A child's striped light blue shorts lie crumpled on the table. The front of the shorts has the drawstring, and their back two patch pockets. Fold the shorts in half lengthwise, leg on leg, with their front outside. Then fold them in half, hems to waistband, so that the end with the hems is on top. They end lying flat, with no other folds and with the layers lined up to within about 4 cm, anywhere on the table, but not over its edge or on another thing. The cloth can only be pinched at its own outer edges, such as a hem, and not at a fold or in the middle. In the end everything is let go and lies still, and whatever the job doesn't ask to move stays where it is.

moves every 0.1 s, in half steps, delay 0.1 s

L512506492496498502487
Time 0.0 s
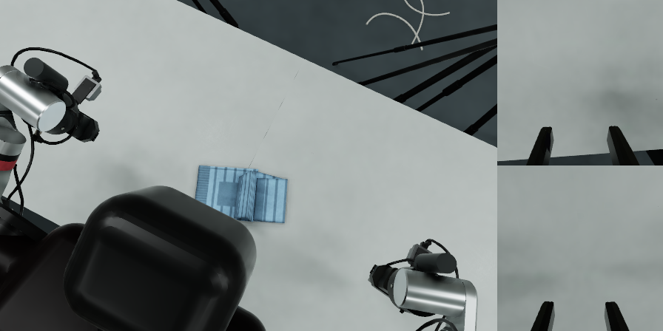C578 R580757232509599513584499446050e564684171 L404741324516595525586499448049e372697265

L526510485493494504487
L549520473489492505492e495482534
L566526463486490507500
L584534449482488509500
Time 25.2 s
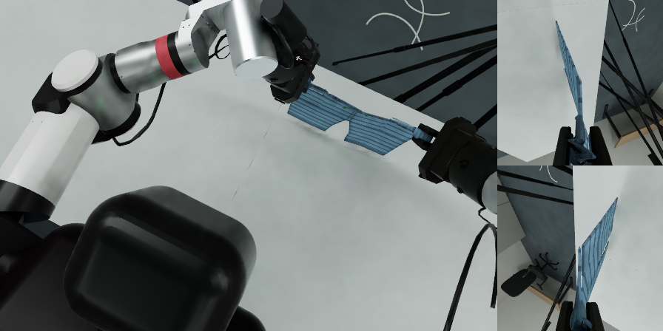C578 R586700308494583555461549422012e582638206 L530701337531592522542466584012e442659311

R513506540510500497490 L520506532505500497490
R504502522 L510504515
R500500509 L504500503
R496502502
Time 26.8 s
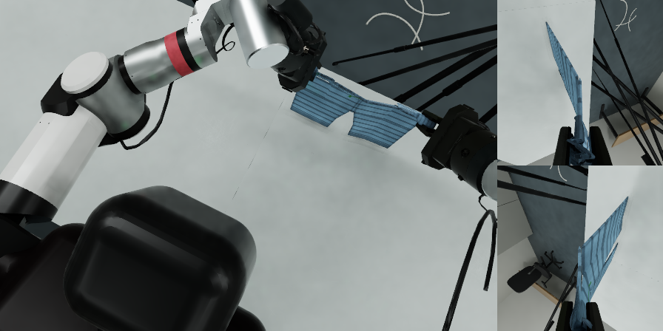C578 R588701315495580559462553424012e582642210 L533702342532591525542462583012e445658310

R488508477 L489508479
R483516457496502500490 L475522463498500501490
R480524445 L468528453497498504490
R472538429494500501490 L460542437494500505490
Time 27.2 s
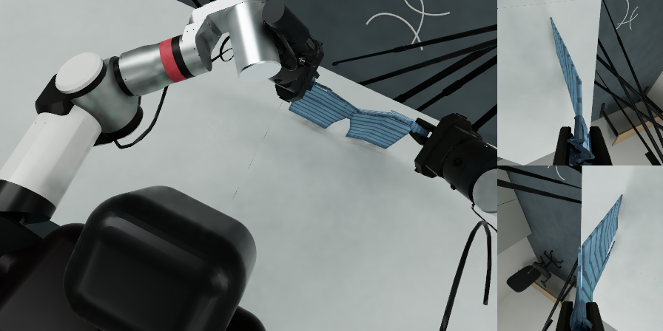C578 R584703310495581559462553424012e583640205 L531704336532591525542463583012e441661311

R468550418491500504490 L457550427493500504490
R464562410489500505490 L452564421491500504490
R464568409488502504490 L451570419490500507490
R461572408487502504490 L450574418488500508490e463566480
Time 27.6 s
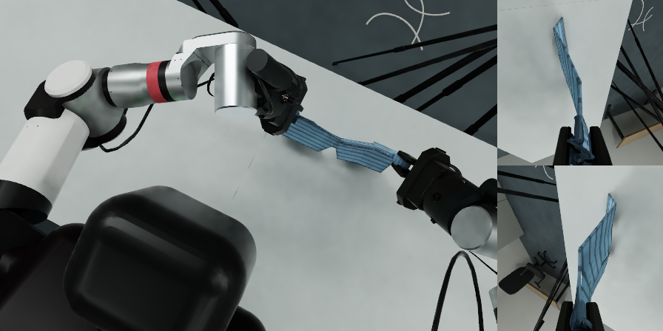C578 R577713294492583555461548422012e583636195 L524714320530593520542468585012e433670311

R462570410487500504490 L450574418490500507490e465568475
R463572411488500504490 L455574413487500504490
R463572411491500504490 L455574413487502506490
R462572410491500504490 L454574416487500506490
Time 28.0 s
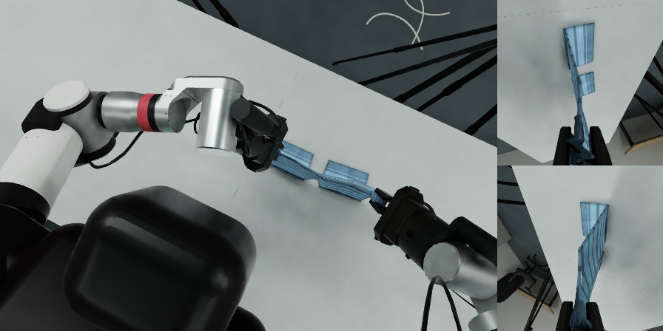C578 R568727277490587549459541419012e582634189 L515728304526596513544476587012e426682306

R462572410490502503490 L454574416487500506490
R459572409492502502490 L454574416487500506490e467558456
R459570409493500504490 L453572414488500508490e469558451
R459566404 L453566410486500507490
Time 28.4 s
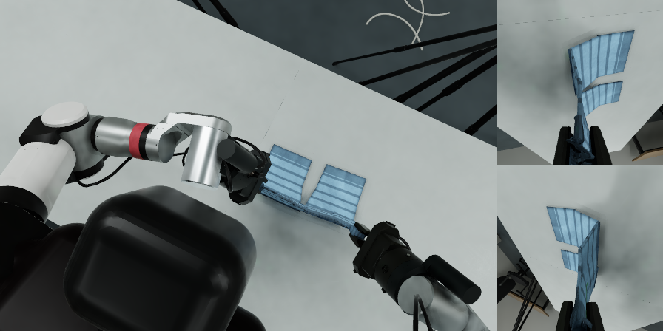C578 R560741260488588545459537417012e581635185 L506742287522597506544484588012e419691300

R455558404498502501490 L453560410486500507490
R454558402502502499490 L455560413486500507490
R453562401 L455560415486500507490
R463576411504504498490 L463572431489500505490e471538445
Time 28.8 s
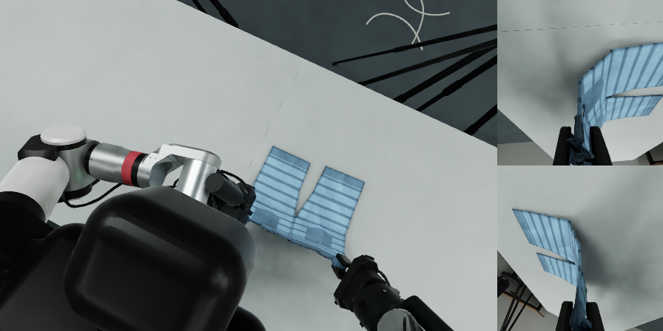C578 R552752244488588546460538417012e579642176 L497754270518598497545494589012e413699292

R467588420504504498490 L472584447493500504490e474536444
R476574443516502492490 L471568465496500504490
R475558459515500490490 L469544478
R491538455513508494490e354580391 L481520494
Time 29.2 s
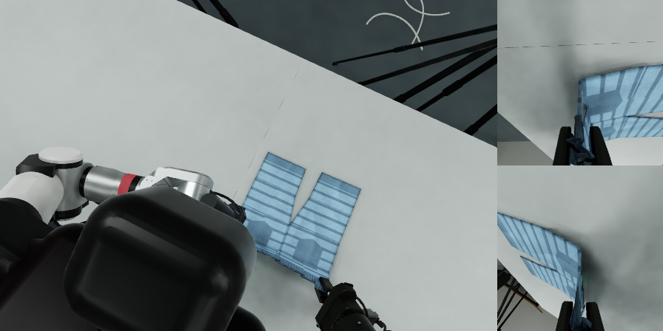C578 R544767231491584553462546420011e565661156 L492767261516598493545499589012e409704284

R490530462521502492490e324584407 L464508504498500501533
R497524462514508493490 L474500506498498501533
R487530460518506491490 L462498510499498503527
R484530463516500492490 L451492518500500500507
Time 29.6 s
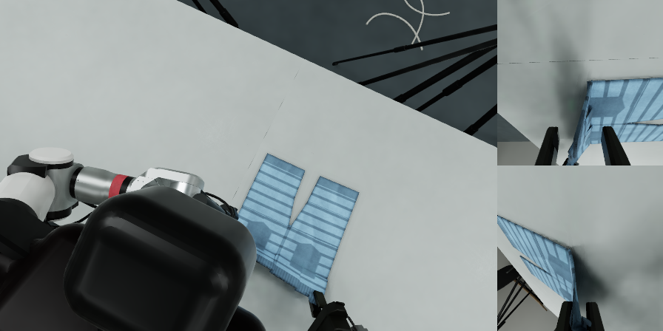C578 R542772224497578563465558427011e538674141 L487768261516598493545499589040e403704283

R481534458509506500490 L434490528
R494522474505502497490 L445492525e445486496
R492518479 L461494520e460492491
R494510487 L479498506
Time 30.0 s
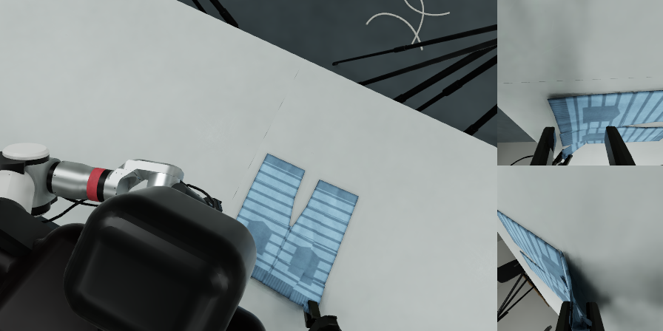C578 R539777218500573569466565432012e524681140 L478766265516598493546499589044e394701284

R497506495 L488500504
R498502496
R498502496 L496502502
hold
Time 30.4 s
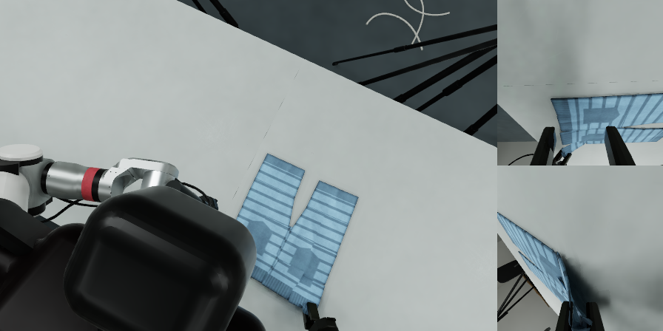C578 R539778217500573569466564432012e522681140 L476766266516598493545499589044e392700284

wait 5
R500500500500500500523
R500500500500500500523
R500500500502500499518
hold
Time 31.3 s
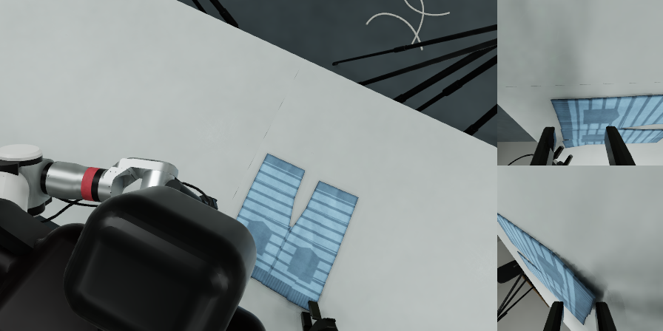C578 R539778217500573568466564431032e522681140 L476766266516598493545499589044e392700284

hold
hold
hold
R500486496
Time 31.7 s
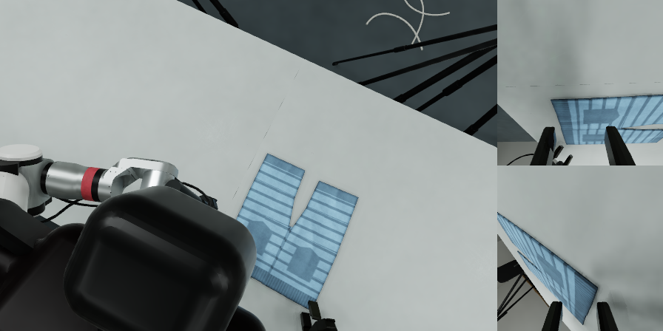C578 R539779217500573569466565432033e522681140 L476766266516598493545499589044e392700284

R499472489
R493456504489492496500 L491496504501502502500
R488448521480484492500 L482492509502506504500
R477470529480476492500 L473484518505510506500
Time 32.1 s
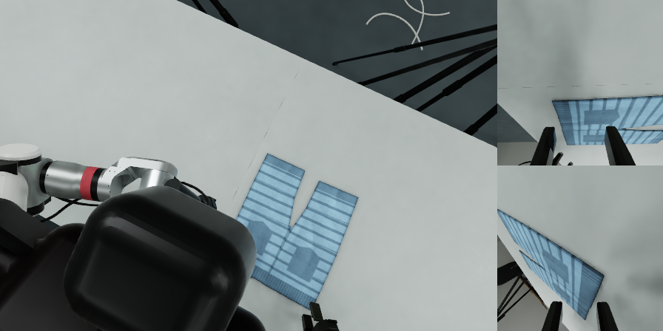C578 R539772217500576565468561428033e527675138 L474766266515599493546500589044e391700284

R475494526481478494500 L483488515504506504500
R484490539488482490500e530506516 L497494508
R470480566488472488500e461556506 L486490512503506505500
R488486562481482485500e445570507 L486490512503506505500
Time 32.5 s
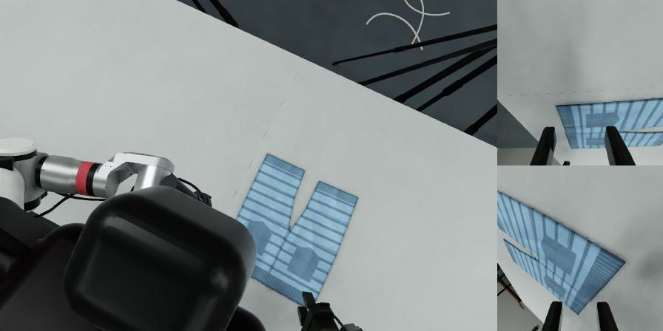C578 R534769223494583555481553417033e545670142 L470764268511599494550500587044e390697287

R495486589471474477500e483602551 L479484521504510504500
R482484612463464476500 L469480522505514506500
R468480634468454476500 L457478535508516507500
R462480639471448477500 L455478536508516507500e476474514
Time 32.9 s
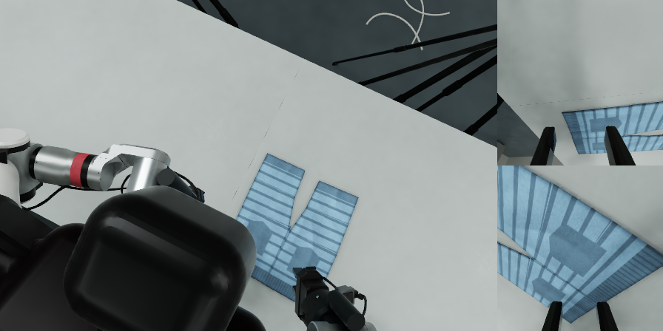C578 R530768238497595532505532405033e543688155 L465761272506600496556500583044e388694290

R458486639476448478500 L450478543507518505500e470468512
R456492636479446481500 L447478542504518504500
R452500629486444485500 L439480548503520505500
R451502627490442485500 L438480551502522504500
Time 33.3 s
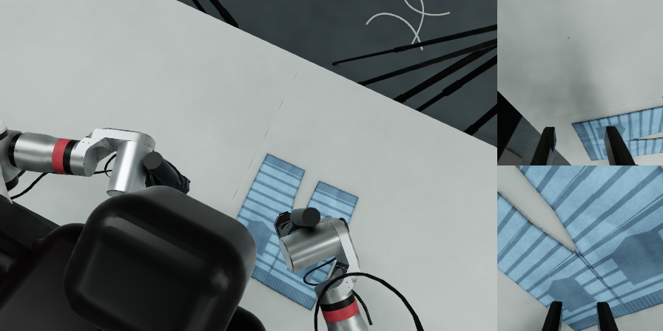C578 R522767264503599514543511411033e549703196 L454757280502600499567499574044e382686293

R451508621494442487500 L436482556504520503500
R449508622497440490500 L433484558504520503500
R454510605500448491500 L438486551501520502500
R459508592501454493500 L445486547501516502500e469460495
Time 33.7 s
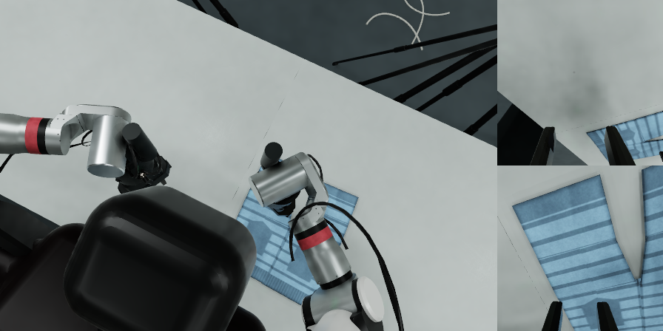C578 R512769287506599511576503436033e542700228 L441753291501600500579499562044e374674296

R471508563500466496500e466462575 L461490535500512500500e479476493
R479504548501478497500e474466555 L471494523500508500500
R492502524501488497500 L486498512
R494498510 L495500503
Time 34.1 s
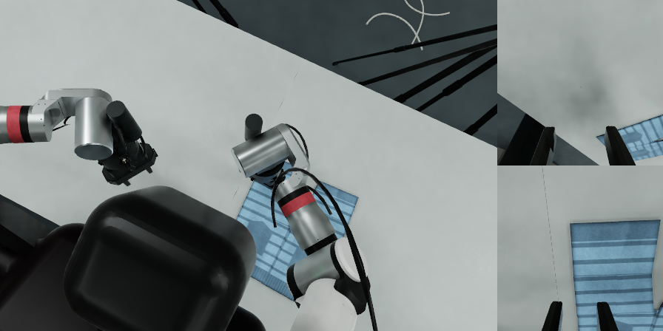C578 R507771299506599513588500453033e535694242 L434751297501600500584499555044e369668296

R498500501
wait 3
R498516501500496500500
R496532502
R499546498497496499500
